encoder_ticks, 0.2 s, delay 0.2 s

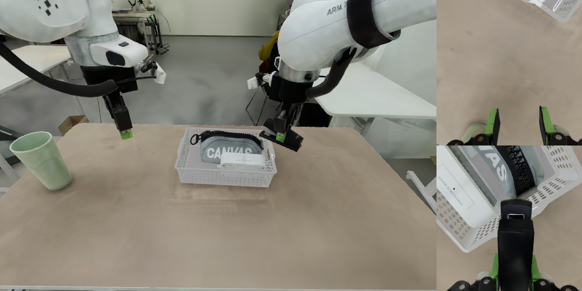R joints 38 1 -14 -119 0 119 -25, 502 -184 147, 0 0 -100, 79 -62 0, 28. L joints -20 -16 -1 -130 2 116 36, 441 238 195, 4 2 -100, -83 -56 -4, 43. Camera 26 8 485, 78 -1 -63, 0 -100 2
2484,2058,1885,695,2044,3405,1760,28,1818,1869,2036,567,2066,3372,2456,43

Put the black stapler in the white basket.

2509,2084,1919,729,2045,3398,1622,0,1861,1813,2069,513,2089,3373,2435,44
